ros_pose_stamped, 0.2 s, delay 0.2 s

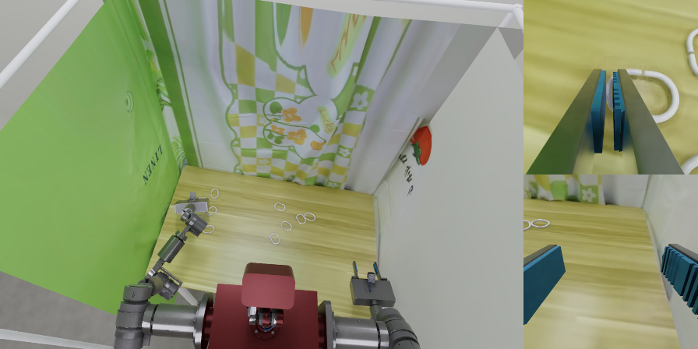R 286 -397 115, 93 -1 -37, 1 -100 5, 74. L 578 363 20, 63 11 -77, 17 -99 0, 5. Camera -97 14 1341, 54 3 -84, 7 -100 1
right_pose: {position: {x: 0.2861, y: -0.3965, z: 0.1147}, orientation: {x: 0.828, y: 0.016, z: 0.560, w: 0.018}}
right_gripper: {position: 0.0740}
left_pose: {position: {x: 0.5783, y: 0.3634, z: 0.0202}, orientation: {x: -0.937, y: -0.082, z: -0.338, w: 0.028}}
left_gripper: {position: 0.0049}

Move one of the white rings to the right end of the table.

right_pose: {position: {x: 0.2862, y: -0.3965, z: 0.1148}, orientation: {x: 0.828, y: 0.016, z: 0.560, w: 0.018}}
left_pose: {position: {x: 0.5758, y: 0.3631, z: 0.0440}, orientation: {x: -0.937, y: -0.081, z: -0.339, w: 0.027}}
left_gripper: {position: 0.0266}
